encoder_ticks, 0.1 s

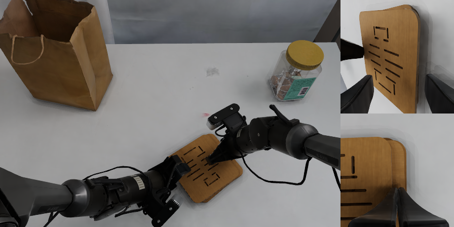R joints 7 107 -53 15 21 -22, 338 -127 34, 29 23 -93, 54 -84 -4, 0. L joints -38 107 -33 17 -30 81, 254 -6 47, 43 -64 -63, -36 52 -77, 56. Camera 5 0 721, 54 2 -84, 2 -100 -1
2131,3264,1447,2217,2285,1793,0,1616,3260,1676,2246,1710,2973,56

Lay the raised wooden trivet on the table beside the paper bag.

2134,3263,1443,2239,2304,1776,0,1611,3270,1685,2231,1699,2981,56
